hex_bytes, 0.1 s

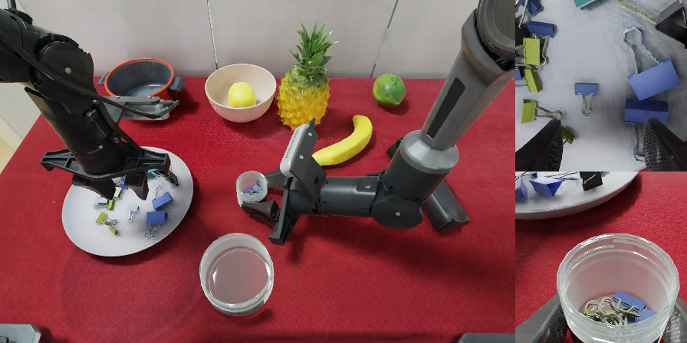R -9 433 268, -84 44 31, 35 1 94, 51. L -206 380 243, -1 100 1, 100 1 -2, 45. Camera 458, -1 81 59, 100 1 0

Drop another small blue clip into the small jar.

80080080080080080087C8117DF7FD7F77F48048C0
